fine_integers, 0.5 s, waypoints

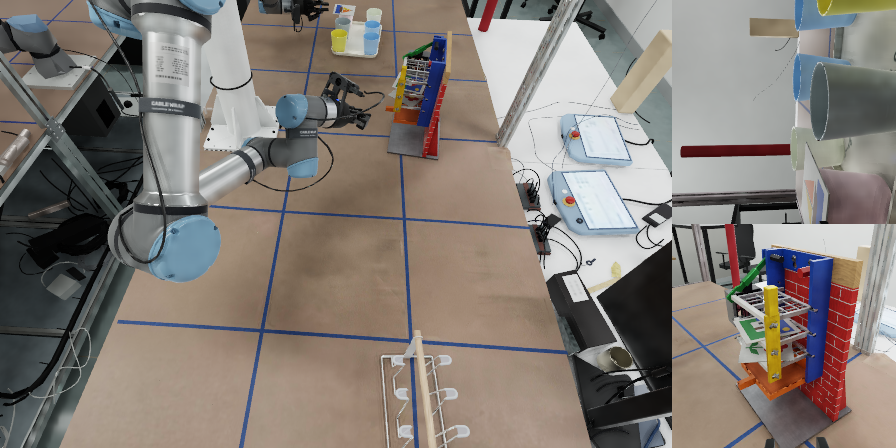R 440 -236 276, 58 65 -50, 74 -67 0, 32. L 257 778 114, 98 19 -8, -8 -2 -100, 23. Camera 403 -1124 972, -2 58 -82, 100 6 1
44030,-23557,27603,-22056,-9806,-12733,3156,25695,77767,11408,-13605,11189,-10302,2269

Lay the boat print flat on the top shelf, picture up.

44015,-23549,27622,-22049,-9804,-12733,3200,29158,78667,9087,-13641,11196,-10294,1998
